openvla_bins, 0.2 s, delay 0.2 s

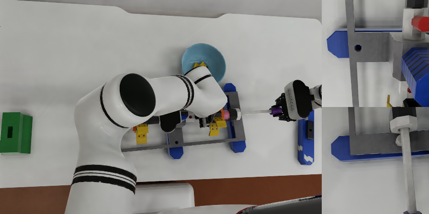R 376 12 911, -25 23 94, -10 -97 21, 22. L 126 25 847, 16 19 97, -10 -97 21, 22. Camera 892, 17 -23 -96

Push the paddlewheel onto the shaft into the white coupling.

128 128 128 128 128 128 0 127 129 131 129 135 125 0
